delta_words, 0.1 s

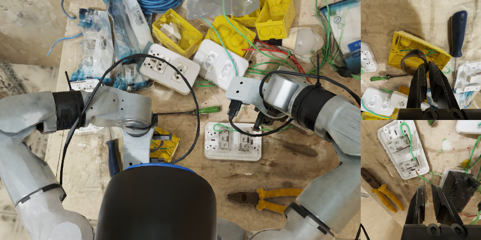R 174 791 250, 0 100 -1, 41 1 91, 12. L -76 811 212, 0 100 -1, -100 0 3, 4. Camera 883, 0 95 30, 100 0 0

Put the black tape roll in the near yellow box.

R right 0 tipaway 0 close 1 L right 1 down 17 away 2 tipaway 0 close 4
